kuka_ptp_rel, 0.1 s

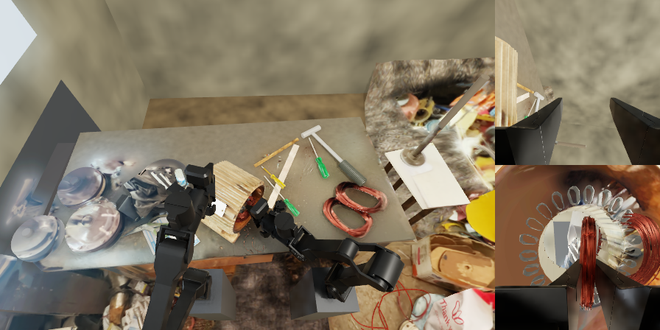R joints 51 82 19 50 4 89, 247 61 128, 67 71 -24, -13 -20 -97, 8. L joints -13 38 53 -24 2 -89, 259 161 363, 95 -26 -16, 15 -5 99, 47. Camera -119 45 990, 54 2 -84, -1 -100 -3

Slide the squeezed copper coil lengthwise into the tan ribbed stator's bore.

R: PTP_REL {A1 0.20, A2 2.24, A3 -0.16, A4 2.48, A5 0.16, A6 0.03}
R: GRIP(0.0)
L: GRIP(46.2)
